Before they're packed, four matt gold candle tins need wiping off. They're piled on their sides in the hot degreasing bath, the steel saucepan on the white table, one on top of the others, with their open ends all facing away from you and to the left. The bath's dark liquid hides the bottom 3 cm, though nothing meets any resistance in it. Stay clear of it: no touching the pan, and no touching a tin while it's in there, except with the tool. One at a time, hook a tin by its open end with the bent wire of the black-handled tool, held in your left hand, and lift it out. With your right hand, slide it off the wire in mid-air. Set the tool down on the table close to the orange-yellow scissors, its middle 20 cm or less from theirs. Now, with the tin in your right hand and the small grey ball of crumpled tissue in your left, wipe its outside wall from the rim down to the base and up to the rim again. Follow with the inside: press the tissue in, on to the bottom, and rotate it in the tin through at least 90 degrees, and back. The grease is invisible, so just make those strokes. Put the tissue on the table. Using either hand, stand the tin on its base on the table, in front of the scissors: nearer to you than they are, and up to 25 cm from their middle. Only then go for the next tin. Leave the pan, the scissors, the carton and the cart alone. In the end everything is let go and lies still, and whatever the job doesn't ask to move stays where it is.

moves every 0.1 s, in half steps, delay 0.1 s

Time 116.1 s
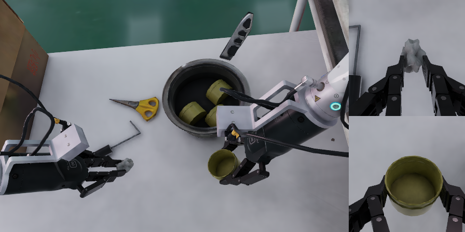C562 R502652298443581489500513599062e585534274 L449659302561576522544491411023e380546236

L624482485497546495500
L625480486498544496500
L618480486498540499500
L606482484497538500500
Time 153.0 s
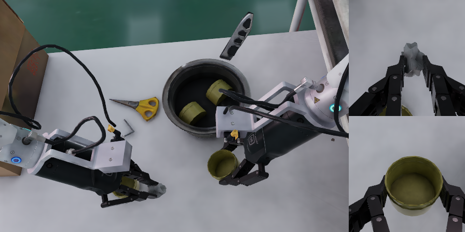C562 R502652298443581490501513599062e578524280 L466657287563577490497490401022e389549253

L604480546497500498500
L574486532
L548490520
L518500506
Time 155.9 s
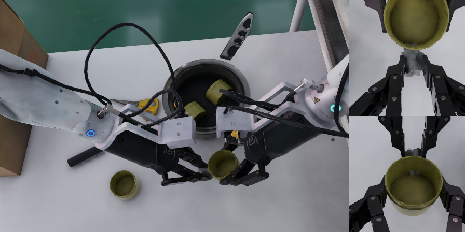C562 R502652298443581490501513599062e578524280 L494659296563577488498487401022e406556266

L503492500
L500484500
L496474502
L496468505
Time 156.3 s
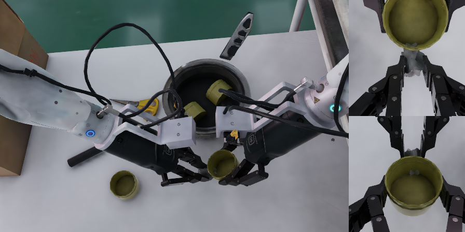C562 R501652298443581490501513599062e578524280 L494659296563577488498486401022e406555266

L495464506
L495464506
L497468508
L499472507
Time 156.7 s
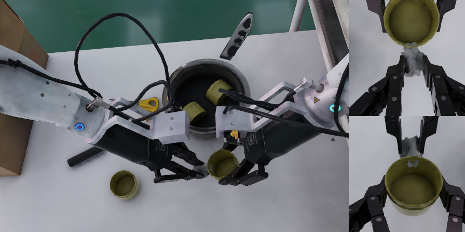C562 R501652298443581490501513599062e578524280 L491653296563577487497486401022e403552266

L502480507
L506488505
L508492506
L508492506
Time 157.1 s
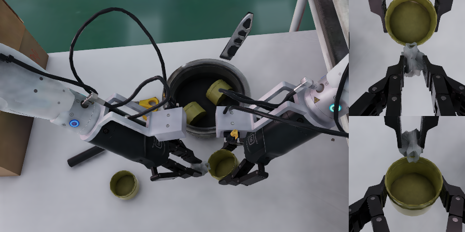C562 R501652298443581490501513599062e578524280 L490651296563577487497486401022e402551267

L500500500500500500490
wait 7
L498492503506508499490
L495484503513516500490
L494472508523530500490
L493464509533542500490
L509470507538552500490
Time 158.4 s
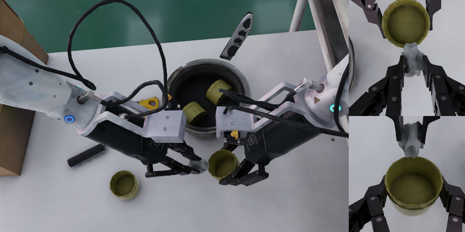C562 R502652298443581490501513599062e578524280 L490648297561578487484496401022e402549268

L523482503544560499490
L534486502545564497490
L534486502544564496490
L530496501534550499490
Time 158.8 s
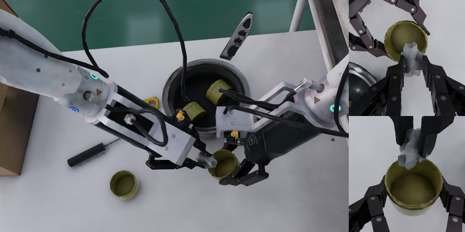C562 R502652298443581490501513599062e578524280 L495643299557581487441529425022e404547271

L525508497524536501490
L524530496516524502490
L527544495510516503490
L520546490505512504490
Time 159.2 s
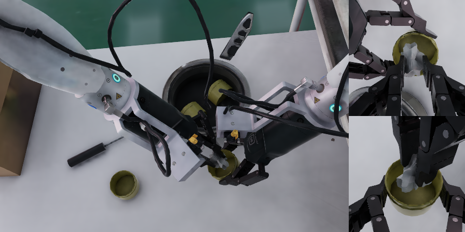C562 R502652298443581490501513599062e578524280 L501645299554583487425540447022e409548274

L517540491505510504490
L508522496
L499510494
L496504499
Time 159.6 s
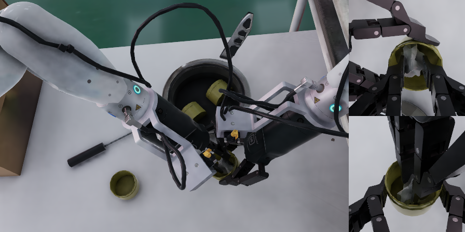C562 R502652298443581490501513599062e578524280 L504651298552585487422540453022e414551275

L496504499
L496504499
L496504499
L496504499
L496504499
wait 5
L501502498
L503506500
L504506498
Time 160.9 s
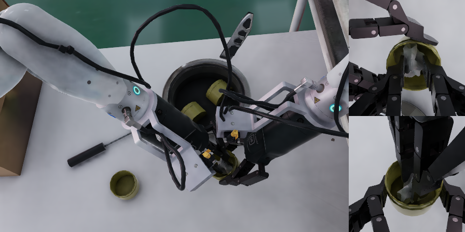C562 R502652298443581490501513599062e578524280 L504651298552585487422540453022e414551275

L504506498
L502506497
R497498500 L501506498508516499490
R496496499 L500506497518530496490
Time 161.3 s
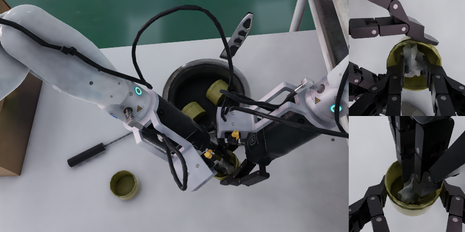C562 R502652298443582490501513599062e578524280 L505652298552585487422540453022e414551275

R494496501 L498504496535558492490
R496496502 L498504496550584488490
R496496505 L498504496554588489490
R496496502 L497504495554590489490
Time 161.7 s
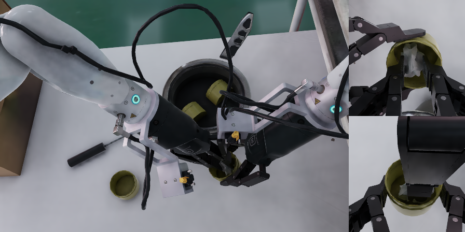C562 R502652298443582490500513599062e578524280 L505652299552585488416553511022e414551275

R496496502 L494502495554592489490
R496496502 L492502497554590489490
L495502496554590489490
L494502495554590489490
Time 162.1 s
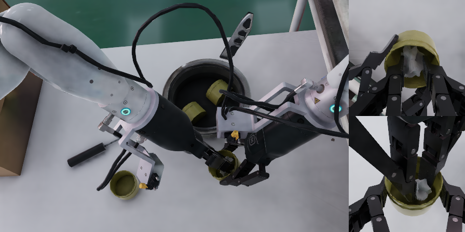C562 R502652298443582490501513599062e578524280 L505651299551585488454539580022e414551275

L492502497542568492490
L491500498527544495490
L491502498489482504490
L493502499455426513490
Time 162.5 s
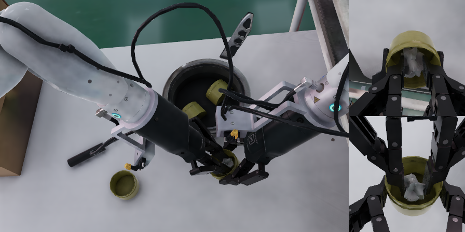C562 R501652298443581490501513599062e578524280 L505651299552585489490519598022e414551275

L496502499446412514490
R503502500 L498500496445412512490
R503504502 L501500496445412512490
R506504502 L501504496445410512490
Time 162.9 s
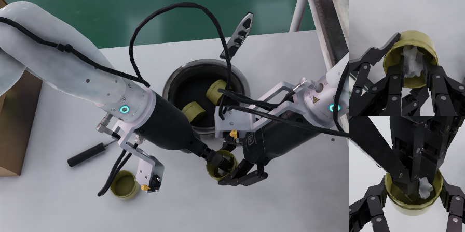C562 R501651298442581490500513599062e578524280 L504651299551585488433548557022e413551275

R506504499 L502504497445410512490
R504504498 L501502496445412512490
R504504498 L501502496449418511490
R504502498 L501502496453424511490
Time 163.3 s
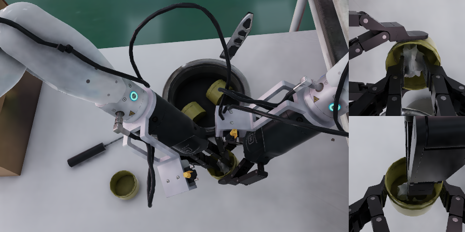C562 R501651298443581490501513599062e578524280 L504651299551585487414550489022e414551275

R503502500 L501502496472458506490
L502502497494494501490
L502504497
L501504496
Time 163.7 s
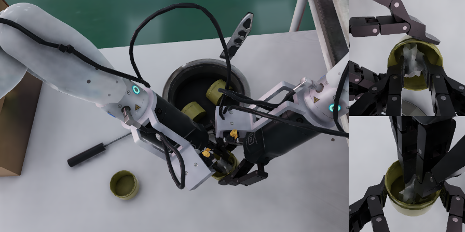C562 R501652298443581490501513599062e578524280 L504651298552585487422540452022e414552275

L500500500
hold
hold
hold
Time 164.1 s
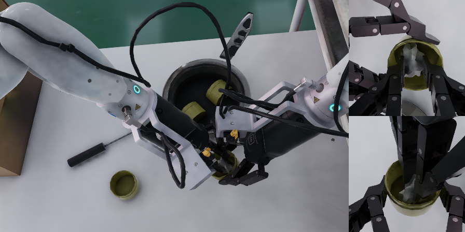C562 R501652298443581490501513599062e578524280 L504652298552584487422541452022e414551275

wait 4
L492486501
L485472503
L478452508
L476436511
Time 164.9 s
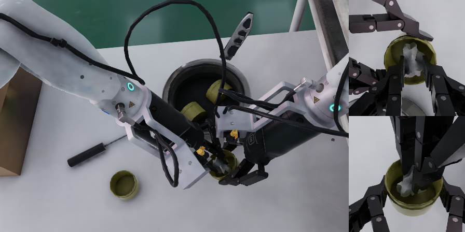C562 R501652298443581490501513599062e578524280 L501649298551585486421539453022e412550275

L455456503494490498490
L441480492488482499490
L410508472480472500490
L395520466476464499490
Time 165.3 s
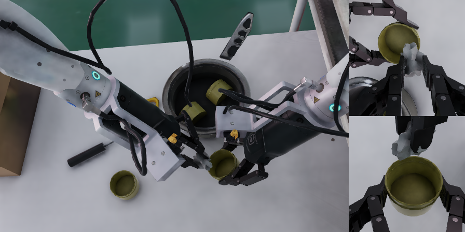C562 R501652298443581490501513599062e578524280 L490643298553584486426537443022e403546271

L380534462473458502490
L386534461474456500490
L388536461476454501490
L387540462478454503490
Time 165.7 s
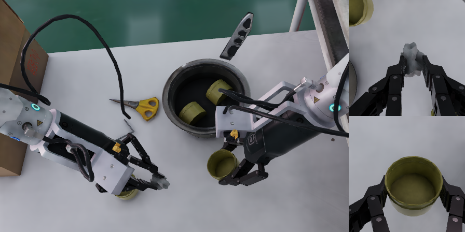C562 R501652298443581490501513599062e578524280 L466650289556582486446523419022e390546258

L390540462479454504490
L390544462478452506490
L396546464481454505490
L402548469483458505490
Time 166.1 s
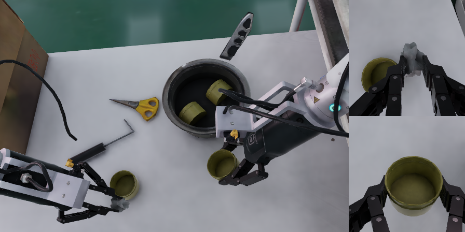C562 R501652298443581490501513599062e578524280 L443659280556582492475507403022e382545245

L434546481489470504490
L463544492495480503490
L493534502500490500490
L502530504
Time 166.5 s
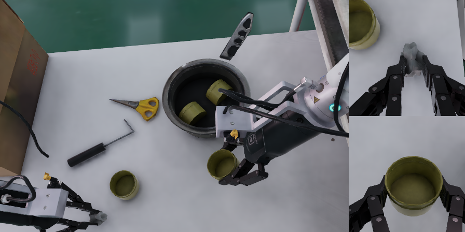C562 R501652298443581490501513599062e578524280 L430669275554584496493499400022e381546240

L509514507
L511502506
L507496508
L507496508
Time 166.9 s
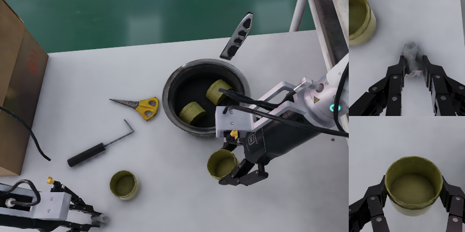C562 R501652298443581490501513599062e578524280 L430672274554584496494499400022e382549240

L507496508
L507496508
L503498505
L502500504
hold
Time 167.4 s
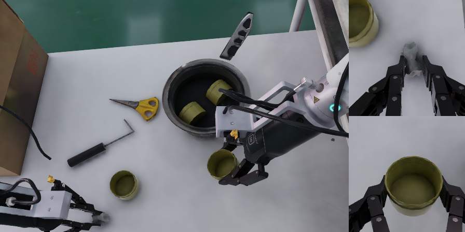C562 R501652298443581490501513599062e578524280 L430672275555584497495500400022e382549240

hold
hold
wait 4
L497490500500500500529
L494482501500500500529
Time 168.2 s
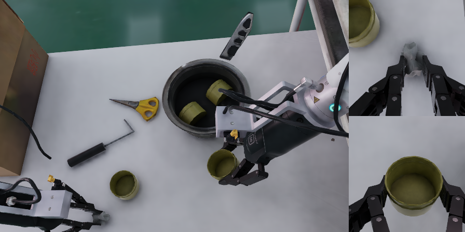C562 R501652298443581490501513599062e578524280 L431672275555584497495500400022e382549240

R483504499502504504490 L488464506499498502522
R467508500504510508490 L484452510498498503506
R427516493506522518490 L471466541497488510500
R397522495510534526490 L461486566495478516500
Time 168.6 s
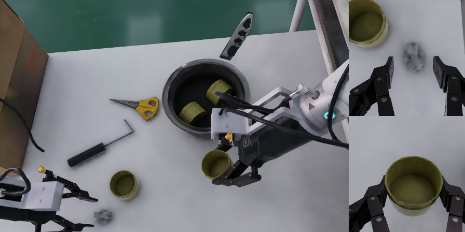C562 R496653299439579495505510599062e581528277 L429664278554584498498498400050e380544240

R382524501512544530490e548634426 L452498600494468523500
R381528516512550530490 L447504619493462528500
R392524534515552527490 L455508622498462529500
R403520543514554524490 L454512614498462529500
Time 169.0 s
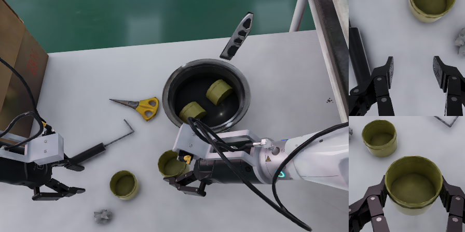C562 R474655302427565520529503596062e588550265 L421663296542591504521495402050e381541247

R429510548512546517490 L467514578500476523500
R445506544509538512490 L479512552502486514500
R463518537505522507490 L488510516499494507500
R468534515499510502490 L493504505
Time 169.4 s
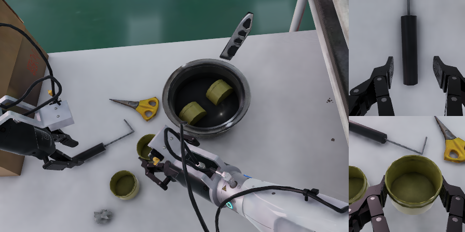C562 R460658315432552552560499580062e575580238 L414665314526596511542499409050e386541256

R477538510 L497504498
R475530506
R480528500
R480522500
